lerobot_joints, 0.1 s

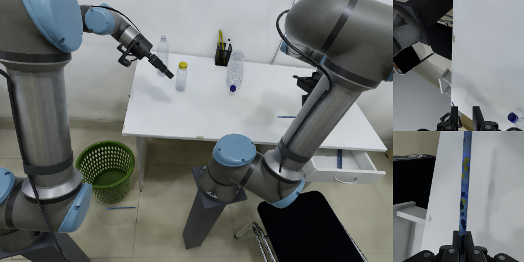R joints -138 -106 -108 -72 80 -131, 183 -772 803, -28 10 -96, 95 -9 -29, 7. L joints -108 -113 -95 -88 34 -101, 394 -198 912, -49 -69 -53, 81 -14 -57, 19. Camera -332 0 1478, 58 -29 -76, -28 -95 15
{"right_j1.pos": -138.1, "right_j2.pos": -105.5, "right_j3.pos": -107.7, "right_j4.pos": -71.6, "right_j5.pos": 80.0, "right_j6.pos": -131.2, "right_grip.pos": 8, "left_j1.pos": -108.2, "left_j2.pos": -113.1, "left_j3.pos": -95.4, "left_j4.pos": -88.2, "left_j5.pos": 34.4, "left_j6.pos": -101.1, "left_grip.pos": 22}

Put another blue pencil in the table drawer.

{"right_j1.pos": -149.7, "right_j2.pos": -108.2, "right_j3.pos": -107.3, "right_j4.pos": -66.8, "right_j5.pos": 76.5, "right_j6.pos": -142.4, "right_grip.pos": 0, "left_j1.pos": -108.2, "left_j2.pos": -113.1, "left_j3.pos": -95.4, "left_j4.pos": -88.2, "left_j5.pos": 34.4, "left_j6.pos": -101.1, "left_grip.pos": 21}
